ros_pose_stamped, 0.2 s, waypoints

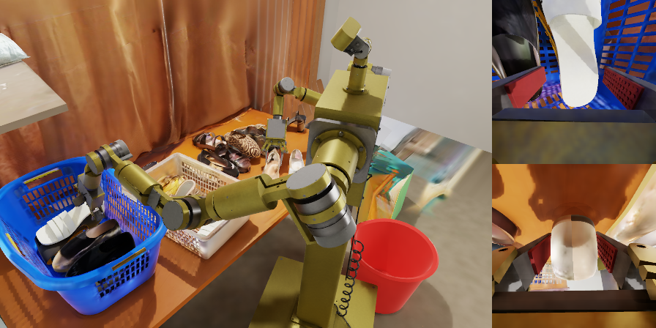R 322 -309 47, -15 63 -76, -97 -24 0, 56. L 800 326 132, 52 -22 -82, 76 -32 57, 82. Camera -71 994 966, 31 -76 -56, -93 -38 0
right_pose: {position: {x: 0.3222, y: -0.3086, z: 0.0470}, orientation: {x: -0.739, y: 0.580, z: 0.271, w: 0.213}}
right_gripper: {position: 0.0561}
left_pose: {position: {x: 0.7995, y: 0.3264, z: 0.1322}, orientation: {x: 0.796, y: 0.527, z: 0.165, w: 0.249}}
left_gripper: {position: 0.0817}

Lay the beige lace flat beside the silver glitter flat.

right_pose: {position: {x: 0.3216, y: -0.3087, z: 0.0332}, orientation: {x: -0.739, y: 0.579, z: 0.270, w: 0.212}}
right_gripper: {position: 0.0150}
left_pose: {position: {x: 0.8094, y: 0.3202, z: 0.1160}, orientation: {x: 0.797, y: 0.527, z: 0.163, w: 0.248}}
left_gripper: {position: 0.0828}
